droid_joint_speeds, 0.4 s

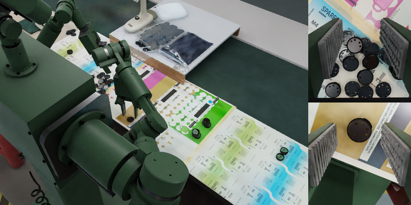R joints 153 -130 30 43 41 -103 -134, 360 36 39, 0 0 -100, 42 -91 0, 44. L joints -117 -91 121 -120 -23 122 3, 453 254 110, 22 -26 -94, -77 -64 0, 37. Camera -212 -578 1022, 52 43 -74, 65 -76 0

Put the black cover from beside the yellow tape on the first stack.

[-0.10, 0.02, -0.07, 0.00, -0.05, 0.06, 0.00, 0.60, 0.00, 0.00, 0.00, 0.00, 0.00, 0.00, 0.00, 0.56]
